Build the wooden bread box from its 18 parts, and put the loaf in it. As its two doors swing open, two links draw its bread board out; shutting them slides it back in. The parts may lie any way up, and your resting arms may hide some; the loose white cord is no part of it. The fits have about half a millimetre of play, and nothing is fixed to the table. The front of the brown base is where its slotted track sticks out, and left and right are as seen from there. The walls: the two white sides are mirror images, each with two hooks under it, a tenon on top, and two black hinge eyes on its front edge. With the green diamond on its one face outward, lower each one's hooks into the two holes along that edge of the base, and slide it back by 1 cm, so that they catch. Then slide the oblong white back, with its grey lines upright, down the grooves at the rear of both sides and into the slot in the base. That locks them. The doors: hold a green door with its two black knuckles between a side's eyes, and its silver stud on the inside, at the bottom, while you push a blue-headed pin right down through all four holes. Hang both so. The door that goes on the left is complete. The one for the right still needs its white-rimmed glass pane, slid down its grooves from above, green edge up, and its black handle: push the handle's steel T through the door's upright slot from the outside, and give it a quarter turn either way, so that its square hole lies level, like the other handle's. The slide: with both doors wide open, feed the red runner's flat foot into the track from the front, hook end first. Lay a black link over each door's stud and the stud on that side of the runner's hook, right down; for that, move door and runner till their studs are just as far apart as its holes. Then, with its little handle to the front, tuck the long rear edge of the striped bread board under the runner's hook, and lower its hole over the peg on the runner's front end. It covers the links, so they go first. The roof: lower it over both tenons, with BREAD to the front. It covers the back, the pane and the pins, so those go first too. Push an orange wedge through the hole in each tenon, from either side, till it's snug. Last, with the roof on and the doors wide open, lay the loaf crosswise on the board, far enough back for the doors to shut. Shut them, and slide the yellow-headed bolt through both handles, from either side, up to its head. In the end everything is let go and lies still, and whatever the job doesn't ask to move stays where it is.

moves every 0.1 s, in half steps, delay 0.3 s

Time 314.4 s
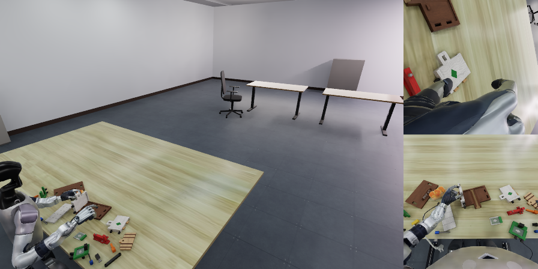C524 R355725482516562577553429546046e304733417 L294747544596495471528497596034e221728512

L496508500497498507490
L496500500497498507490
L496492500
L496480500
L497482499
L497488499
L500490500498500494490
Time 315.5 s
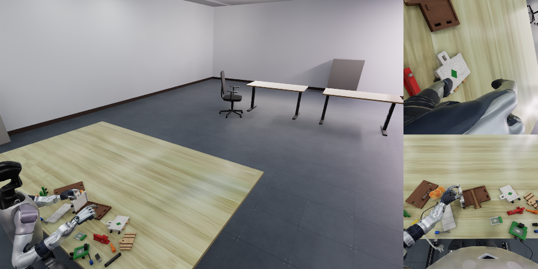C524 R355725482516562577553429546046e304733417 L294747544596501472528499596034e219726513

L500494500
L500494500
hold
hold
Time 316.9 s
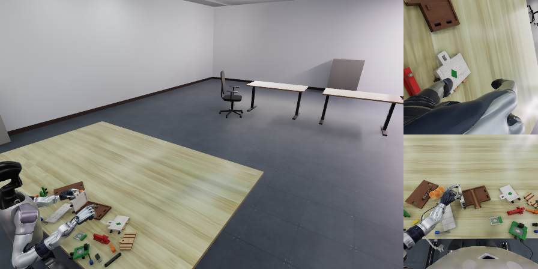C524 R355725482516562577553429546046e304733417 L293745543596496473527499596034e218726512

hold
hold
hold
L501504502
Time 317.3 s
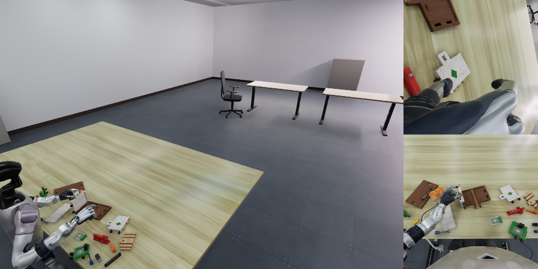C524 R355725482516562577553429546046e304733417 L293745543596495473527499596034e218726512

L502506503
L503510505
L503508505
L503508505501502502490
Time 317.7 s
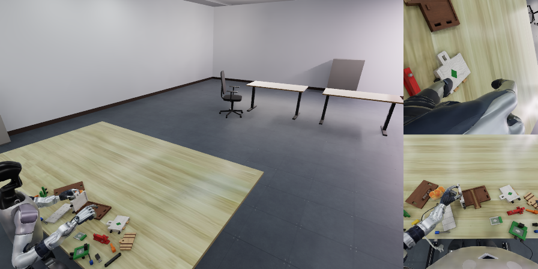C524 R355725482516562577553429546046e304733417 L293746544596496473527499596034e219727512

L502508503
L503510501
L503510498
L501508497
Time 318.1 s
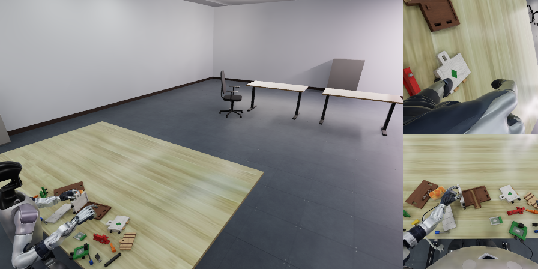C524 R355725482516562577553429546046e304733417 L293747544596496473527499596034e220728511

L501504497
hold
hold
L502506499
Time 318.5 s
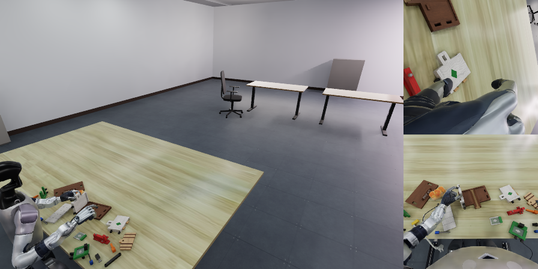C524 R355725482516562577553429546046e304733417 L293749544596496473527499596034e220728511

L500512500
L501512502
L500508504
L503508508
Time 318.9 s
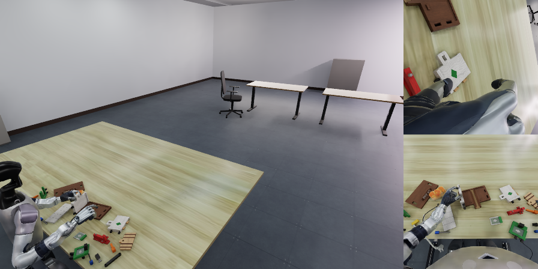C524 R355725482516562577553429546046e304733417 L293749544596496473527499596034e221729511

L503508512
L502508515
L502508518
L501508516
